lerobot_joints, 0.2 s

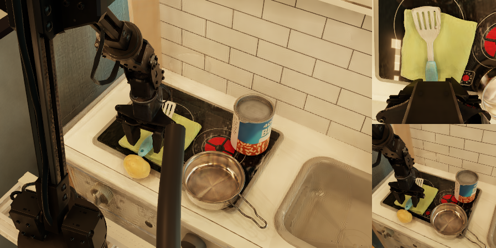R joints 16 11 43 1 35 4, 231 63 39, 0 0 -100, 20 -98 0, 32. Camera -148 -269 601, 57 39 -73, 56 -83 0
{"j1.pos": 16.3, "j2.pos": 11.1, "j3.pos": 42.6, "j4.pos": 0.7, "j5.pos": 35.0, "j6.pos": 4.2, "grip.pos": 63}

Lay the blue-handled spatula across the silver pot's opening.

{"j1.pos": 16.1, "j2.pos": 12.3, "j3.pos": 42.9, "j4.pos": 1.1, "j5.pos": 33.7, "j6.pos": 3.9, "grip.pos": 63}
